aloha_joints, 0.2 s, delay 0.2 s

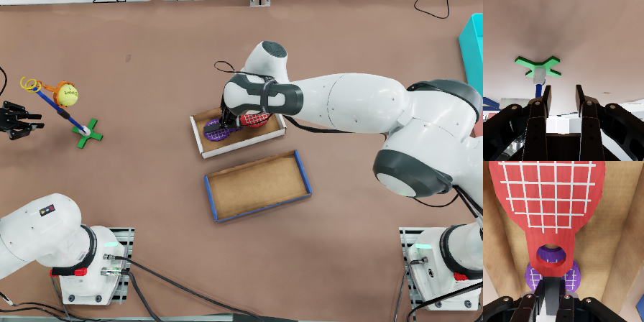R joints 61 49 -10 -86 50 141 90, 413 129 48, -14 43 -89, -95 -30 1, 22. L joints 33 19 15 -131 -52 115 -31, 406 741 97, 30 -63 -72, 90 43 0, 34. Camera -65 22 1036, 33 4 -94, 1 -100 -4
[0.574, 0.328, 0.261, -2.279, -0.900, 2.013, -0.535, 0.38, 1.062, 0.858, -0.183, -1.496, 0.874, 2.469, 1.564, 0.24]

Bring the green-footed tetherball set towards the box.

[0.595, 0.328, 0.237, -2.382, -1.001, 1.993, -0.427, 0.38, 1.062, 0.858, -0.183, -1.496, 0.874, 2.469, 1.564, 0.00]
